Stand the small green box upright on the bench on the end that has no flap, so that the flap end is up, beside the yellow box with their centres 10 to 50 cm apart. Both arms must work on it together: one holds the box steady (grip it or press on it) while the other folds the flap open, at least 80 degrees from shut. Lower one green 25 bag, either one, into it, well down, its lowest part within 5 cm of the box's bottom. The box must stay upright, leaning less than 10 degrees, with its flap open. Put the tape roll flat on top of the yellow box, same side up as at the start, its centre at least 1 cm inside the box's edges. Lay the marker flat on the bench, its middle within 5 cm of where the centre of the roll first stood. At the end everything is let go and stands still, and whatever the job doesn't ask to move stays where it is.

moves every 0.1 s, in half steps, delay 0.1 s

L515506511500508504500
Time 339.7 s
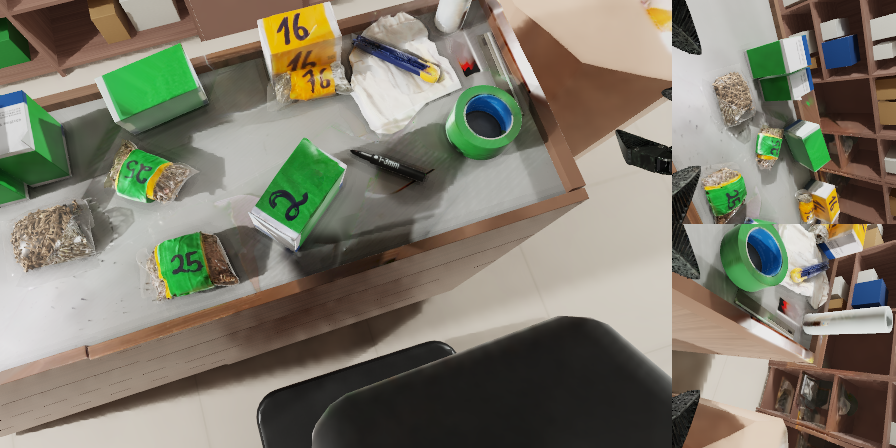C574 R602663341449559562577501563095e602654231 L398630252508558581600499491095e439642163

L532510522502516512500
L559520540504532521500
L575528554505544528500e535502478
L590536564506554533500e529492469
L594546564505558539500
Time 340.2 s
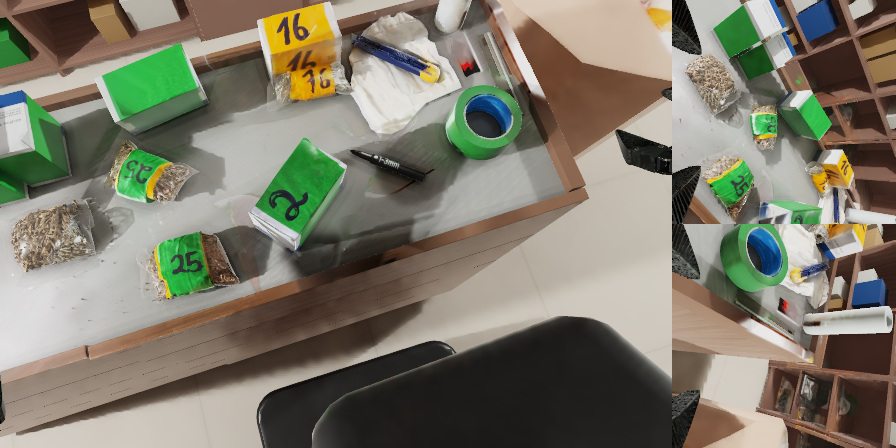C574 R602663341449559562577501563095e602654231 L410634262518557580592518467095e443643162

L594546564508562538500
L591546563508564536500
L584542562510564537500
L583540559510564537500
L580536556514564539500
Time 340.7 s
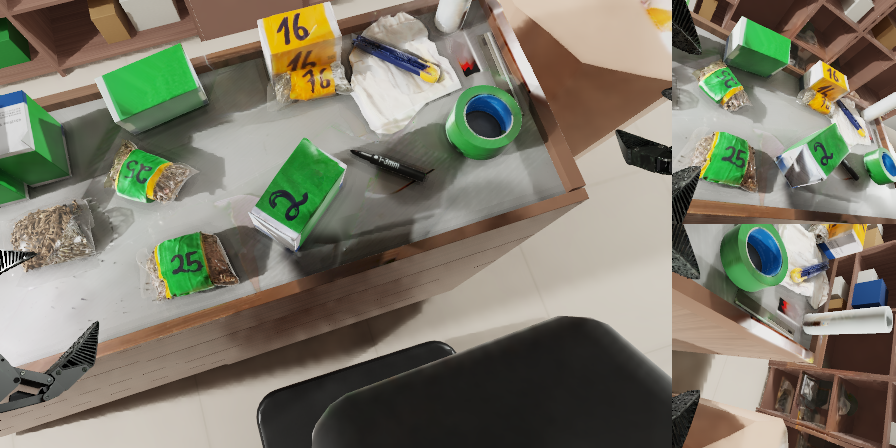C574 R602663341449559562577501563095e602654231 L432643278538561569549550429095e438640162

L577532554516564539500
L573530553517562538500
L569526551517562538500
L567524548518564540500
L565520547520562541500
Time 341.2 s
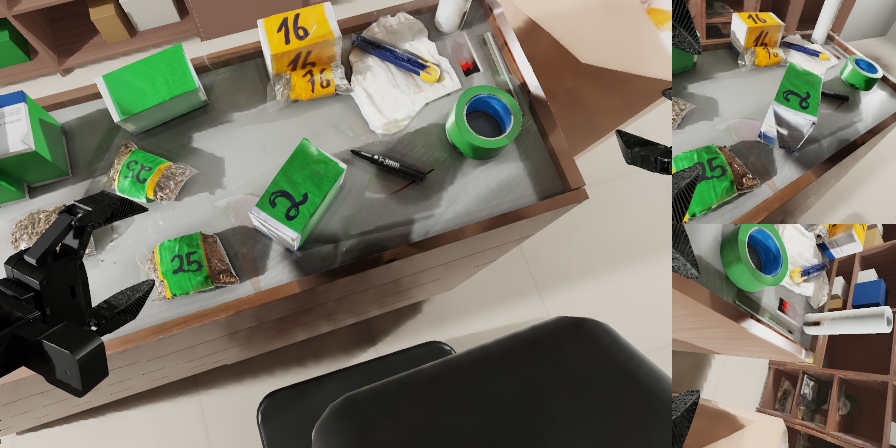C574 R602663341449559562577501563095e602654231 L451651291550568554485568428095e420634176

L562516544522562540500
L560512543522562540500
L556508541523560543500
L554504541525560543500
L556498537526560541500
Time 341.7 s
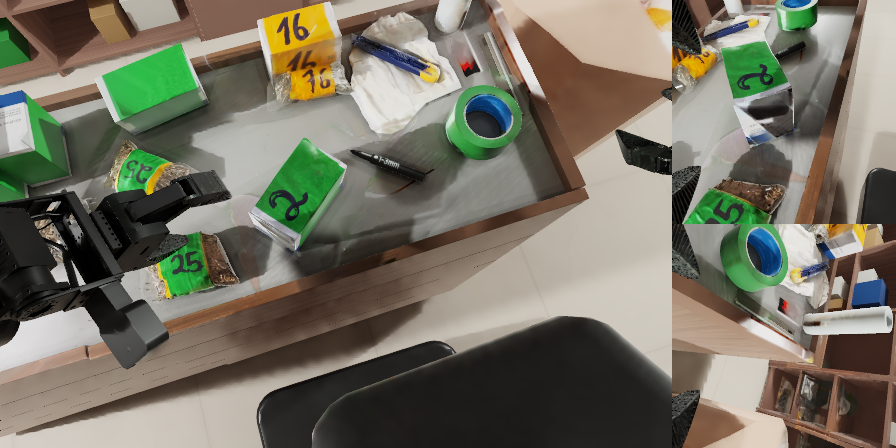C574 R602663341449559562577501563095e602654231 L466656300549578539429561465095e408627202

L554496536526558541500
L552492531527556544500
L550492526529556545500
L546488520528556547500
L543488516527554549500
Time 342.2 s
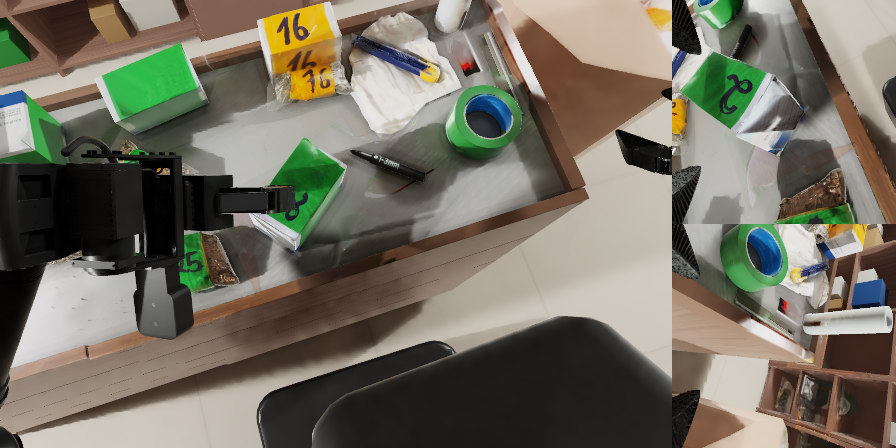C574 R602663341449559562577501563095e602654231 L478657306534587536406529520095e413625228

L537488511524546545500
L533488505522540540500e506444561
L525496502515528526500e497450538
L515500500508516517500
L505504498503506508500
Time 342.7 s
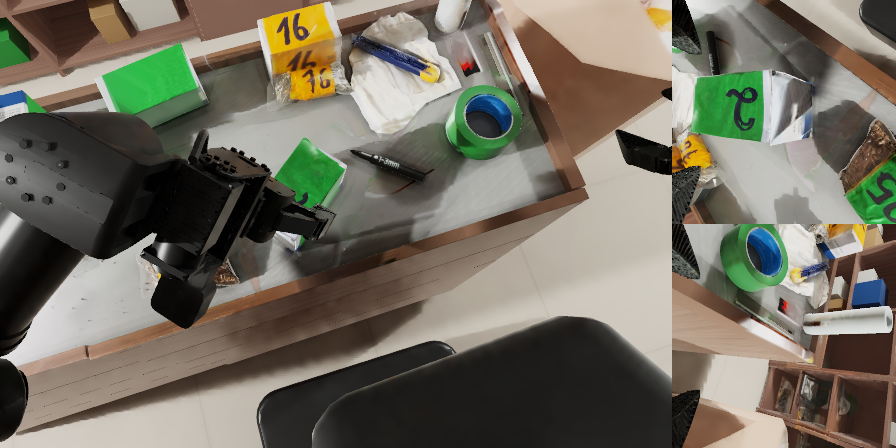C574 R602663341449559562577501563095e602654231 L486656308519588543415494552095e416617243

L505500498
L500500500
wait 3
L505520504
L507540509
Re526490485 L511560509
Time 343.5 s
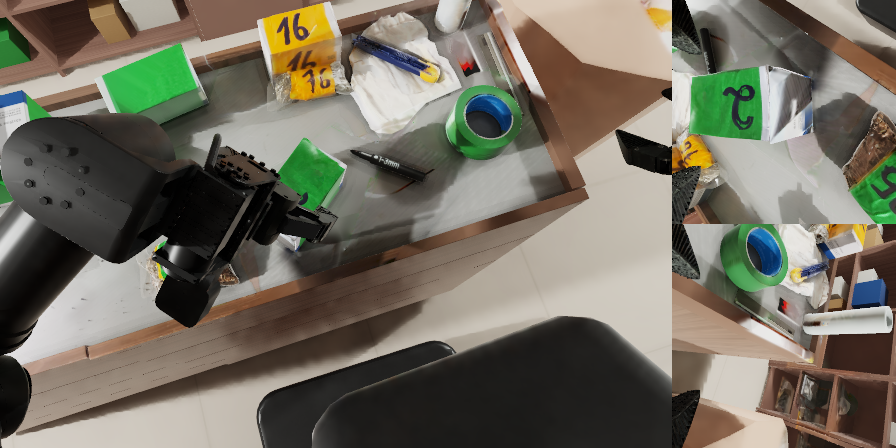C574 R602663341449559562577501563095e602654231 L487658309518588544416490553095e417617244

Re534486482 L512566512e515530491
R504502495 L510556507e504514491
L505542504
L501530503
Re525488487 L504524502
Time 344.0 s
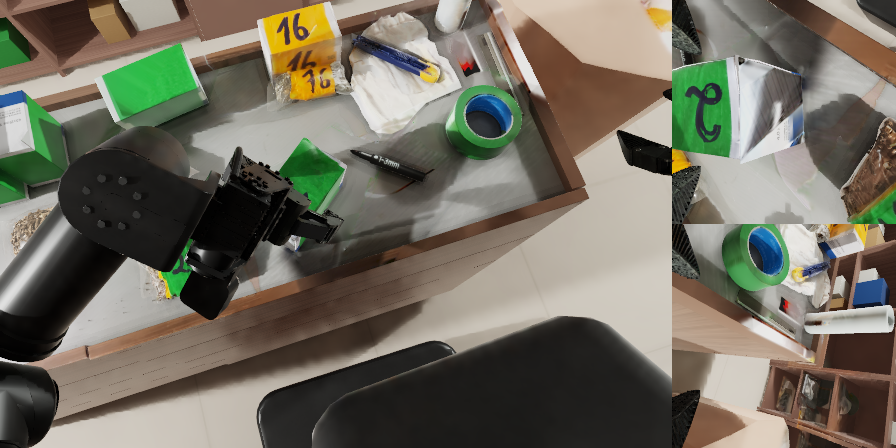C574 R602663341449559562577501563095e606652229 L489671312518588544416491553095e420623243

Re523490488 L502512501498498499460e491488501
R503504497 L500506500498498499460e487484501
L495500502502500501465
L499500502500500500480
L500500500500500500485
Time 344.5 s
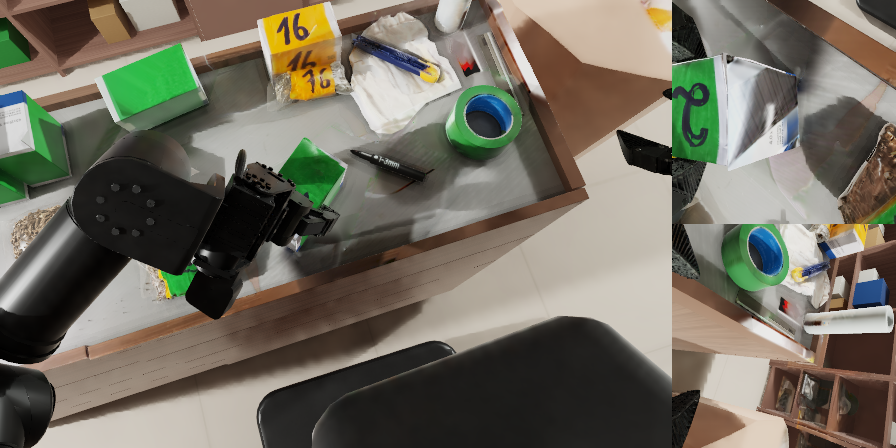C574 R602663341449559562577501563095e608651228 L489673312518588543416491553072e420623242

L498500499500500500485
L500500500500500500485
L496478500
L491454501
L482450506487492495490
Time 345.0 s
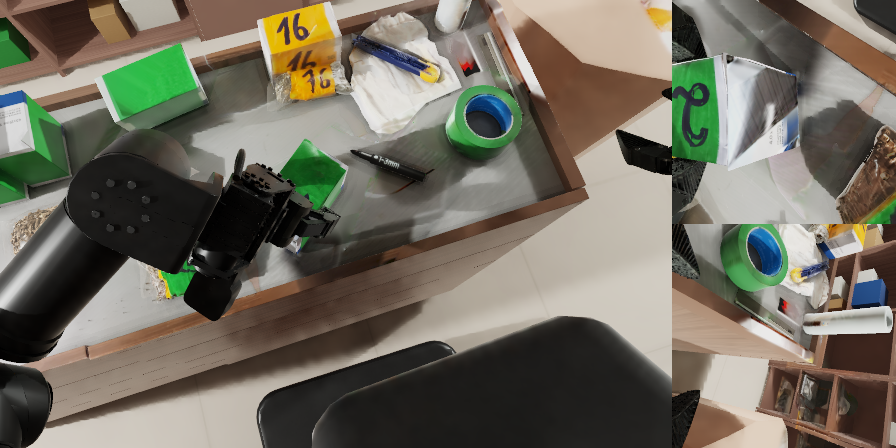C574 R602663341449559562577501563095e608651228 L489670311519589542416492553072e419621243

Re516492494 L478460506472484488490e481428529
R477498497502492501500e515492489 L469470511454470485490e488418538
R456496490503484499500 L465470511442462482490
R424490485506464502500 L466478518440454483490
R404486481508448506500 L469486517440452483490
